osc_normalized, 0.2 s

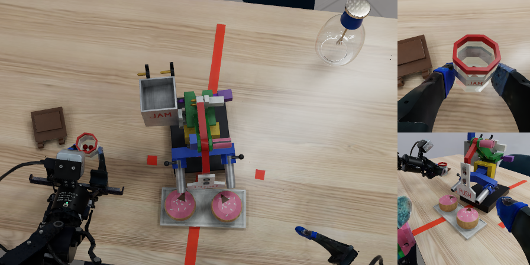R 128 -142 159, 59 81 3, 81 -59 -1, 90. L 285 212 60, 93 1 -37, -1 -100 -5, 38. Camera 60 -25 895, 32 4 -95, 12 -99 0

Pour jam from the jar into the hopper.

[0.000, 0.000, 0.000, 0.000, 0.000, 0.000, -0.99, 0.089, -0.021, 0.090, 0.152, 0.029, -0.164, 0.47]
